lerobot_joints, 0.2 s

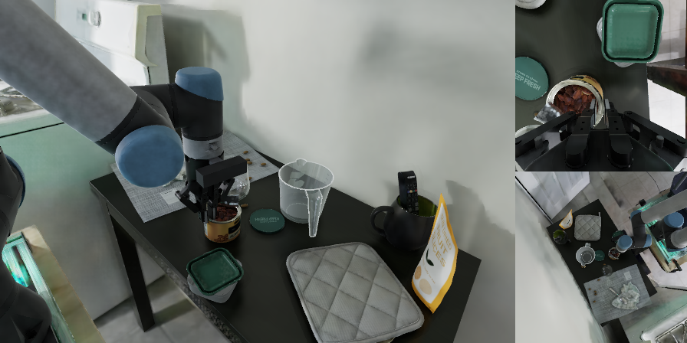R joints -202 -88 139 -141 -90 75, 384 -11 78, 0 0 -100, -99 12 0, 11. Camera 100 -421 503, 61 58 -54, 71 -71 5
{"j1.pos": -201.8, "j2.pos": -87.9, "j3.pos": 139.2, "j4.pos": -141.2, "j5.pos": -90.3, "j6.pos": 75.4, "grip.pos": 13}

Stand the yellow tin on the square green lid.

{"j1.pos": -205.0, "j2.pos": -98.3, "j3.pos": 138.7, "j4.pos": -130.4, "j5.pos": -90.3, "j6.pos": 66.9, "grip.pos": 1}
